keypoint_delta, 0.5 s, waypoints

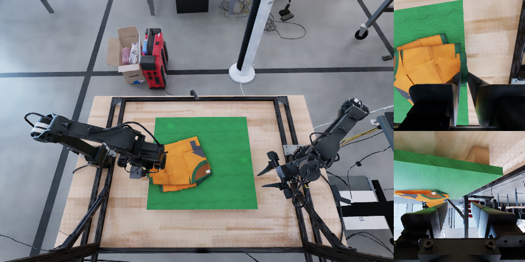R 255 779 148, -80 57 -20, 26 2 -97, 40. L -208 775 206, 6 99 -8, -99 7 8, 12. Camera 931, -1 91 42, 100 1 0

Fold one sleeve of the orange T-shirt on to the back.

R500500500501500496499500504 L505468501519499500496500502
